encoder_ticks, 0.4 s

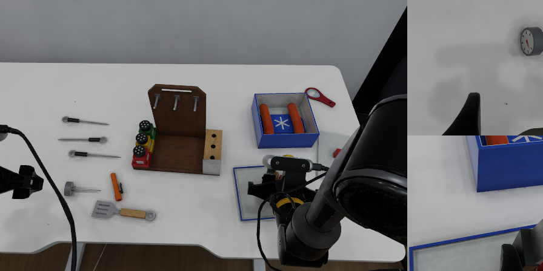R joints 55 122 -23 58 -59 6, 284 -171 75, 82 -8 -57, -10 -100 0, 35. L joints 17 68 -24 -10 30 26, 216 347 158, 34 -1 -94, -1 -100 1, 80. Camera 9 -10 634, 56 1 -83, 2 -100 0
2675,3432,1790,2704,1375,2112,35,2239,2822,1769,1930,2394,2343,80

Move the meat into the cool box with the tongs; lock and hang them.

2683,3375,1793,2741,1403,2057,28,2239,2822,1769,1930,2394,2343,80
